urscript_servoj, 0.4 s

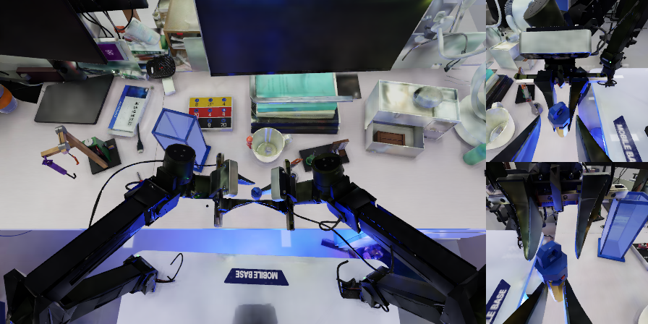R joints 35 77 41 7 -53 -25, 202 2 172, -4 95 -31, 100 4 0, 17. L joints -30 69 46 -10 49 29, 202 23 214, 4 -94 -34, -100 -4 -1, 39. Camera 7 5 866, 38 5 -92, 5 -100 -4
servoj([0.6117, 1.3381, 0.7110, 0.1178, -0.9314, -0.4421]) # right
rq_move(205) # right
servoj([-0.5151, 1.2085, 0.8024, -0.1660, 0.8556, 0.5063]) # left
rq_move(141) # left

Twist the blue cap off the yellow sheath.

rq_move(255) # right
servoj([-0.5562, 1.2274, 0.7785, -0.0812, 0.8161, 0.4590]) # left
rq_move(137) # left
